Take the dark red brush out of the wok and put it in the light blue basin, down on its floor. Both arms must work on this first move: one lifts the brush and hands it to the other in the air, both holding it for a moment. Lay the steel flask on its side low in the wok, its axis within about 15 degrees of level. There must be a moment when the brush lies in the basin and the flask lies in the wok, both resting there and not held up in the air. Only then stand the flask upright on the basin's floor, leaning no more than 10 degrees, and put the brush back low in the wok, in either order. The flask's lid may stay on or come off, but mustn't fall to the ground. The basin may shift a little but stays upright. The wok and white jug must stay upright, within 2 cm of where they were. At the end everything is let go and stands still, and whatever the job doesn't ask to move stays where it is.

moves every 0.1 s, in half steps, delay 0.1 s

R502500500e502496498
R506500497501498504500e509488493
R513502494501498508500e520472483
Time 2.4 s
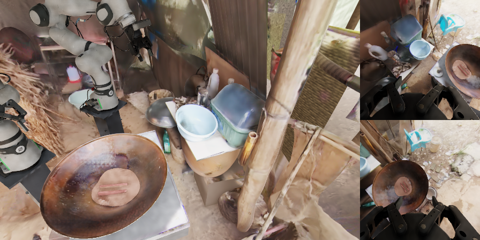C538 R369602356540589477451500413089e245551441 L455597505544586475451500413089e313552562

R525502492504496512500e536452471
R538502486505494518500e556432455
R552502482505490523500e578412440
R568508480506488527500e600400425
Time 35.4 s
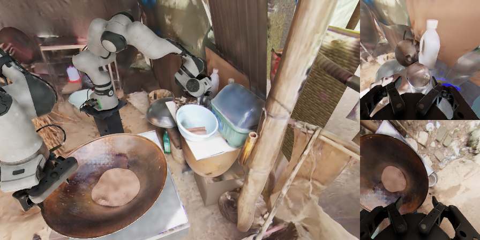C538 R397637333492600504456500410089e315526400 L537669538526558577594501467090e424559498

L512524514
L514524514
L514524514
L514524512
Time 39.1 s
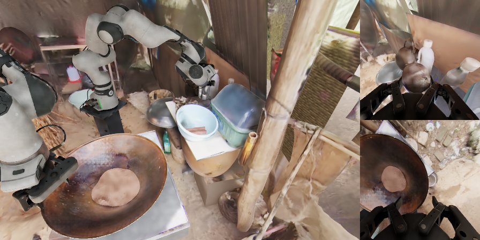C538 R398637333492600504456500410089e315526400 L540649537527559576595498468075e419550503

L431400443494516511490
L426426436492520511490
L429450440492520511490
L428470436490522512490
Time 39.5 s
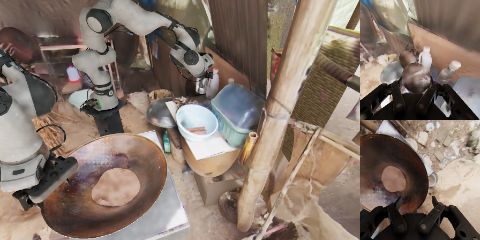C538 R398637333492600504456500410089e315526400 L533633527529563572593499463075e409540508

L427484432490524512490
L430490433490526512490
L429492431490526512490
L427494428488528512490
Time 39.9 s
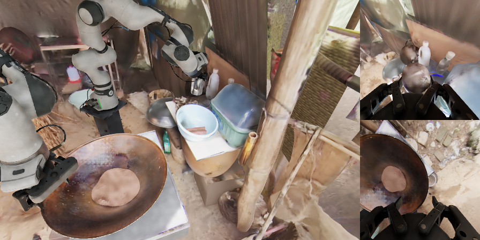C538 R398637333492600504456500410089e315526400 L526632517532568567590501456075e403535511

L431494431488526512490
L431494429485526510490
L431494427485528510490
L433496429485526510490
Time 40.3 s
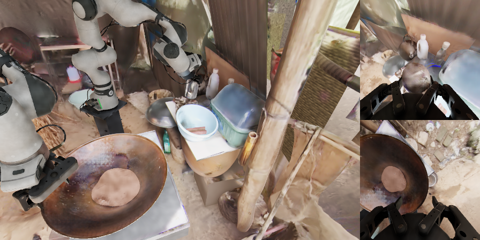C538 R398637333492600504456500410089e315526400 L518631507535572560585503448075e397532515

L432500423484528512490
L432502421484528512490
L434504423482526513490
L434506421482526513490
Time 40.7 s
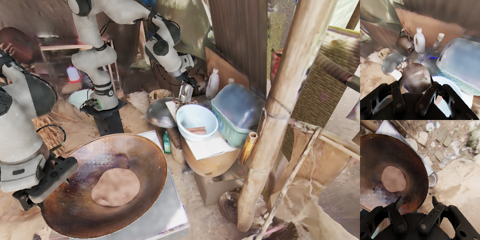C538 R398637333492600504456500410089e315526400 L509630496537576553580504440075e393529519

L434506419482528513490
L436506422482526513490
L436508420482528513490
L434508419482528515490
